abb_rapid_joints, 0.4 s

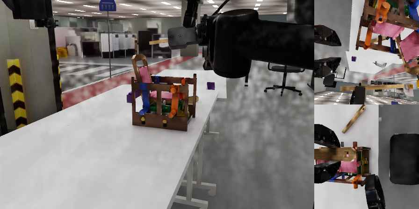R joints -77 -51 78 -131 16 -10 91, 335 -97 309, 12 5 -99, 4 100 5, 30. L joints 19 23 -5 -124 126 56 42, 258 -15 234, 23 -88 -42, 16 -39 91, 26. Camera 174 842 318, 27 -92 -27, -96 -28 0
T_ROB_R: MoveAbsJ [-76.8,-50.9,78.3,-130.5,15.8,-10.1,91.3], vmax, fine, tool0;
T_ROB_R: g_MoveTo 29.7;
T_ROB_L: MoveAbsJ [19.1,22.8,-4.6,-124.2,125.7,56.2,42.5], vmax, fine, tool0;
T_ROB_L: g_MoveTo 26.0;

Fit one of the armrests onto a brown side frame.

T_ROB_R: MoveAbsJ [-74.9,-52.2,85.2,-130.3,22.7,-10.1,88.0], vmax, fine, tool0;
T_ROB_R: g_MoveTo 0.0;
T_ROB_L: MoveAbsJ [19.0,22.7,-4.7,-124.4,125.6,56.2,42.4], vmax, fine, tool0;
T_ROB_L: g_MoveTo 25.9;
